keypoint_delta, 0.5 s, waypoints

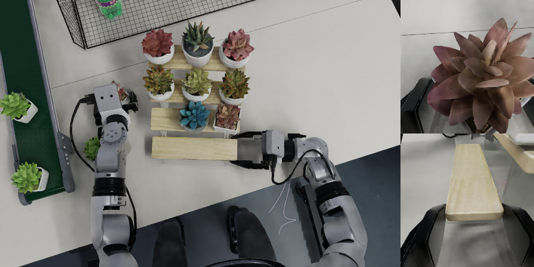R 80 786 147, -98 19 5, 5 1 100, 51. L -207 810 286, -18 56 81, 98 1 21, 68. Camera 825, 0 97 23, 100 0 0

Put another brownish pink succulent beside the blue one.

R501500501501500540497500457 L486415448547501470628501529
